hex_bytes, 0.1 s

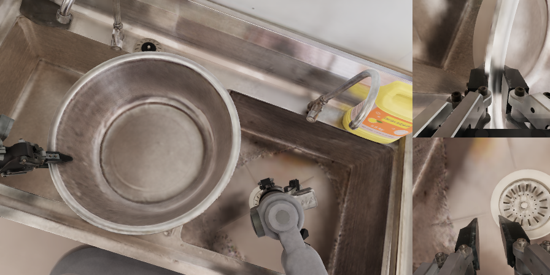R 368 994 176, 23 90 36, 37 26 -89, 24. L -137 763 177, 76 63 16, 59 -77 23, 13. Camera 863, 18 94 30, 98 -19 0

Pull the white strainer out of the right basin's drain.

80E8258227D67E97E5B67800800800800800800FFF
